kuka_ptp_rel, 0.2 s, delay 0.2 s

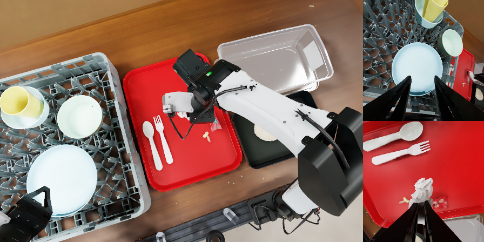R joints 21 106 73 -51 -8 -52, 319 -92 83, 3 18 -98, 96 -27 -2, 11. L joints 38 53 48 -57 27 6, 220 317 205, 62 -12 -78, 30 -88 38, 47. Camera 161 -5 751, 21 -7 -97, -33 -95 -1

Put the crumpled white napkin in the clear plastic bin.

R: PTP_REL {A1 -2.56, A2 -1.21, A3 3.24, A4 -4.58, A5 -0.52, A6 -2.93}
R: GRIP(0.0)
L: PTP_REL {A1 -6.50, A2 -0.69, A3 -0.40, A4 0.63, A5 -4.16, A6 -4.27}
L: GRIP(45.2)
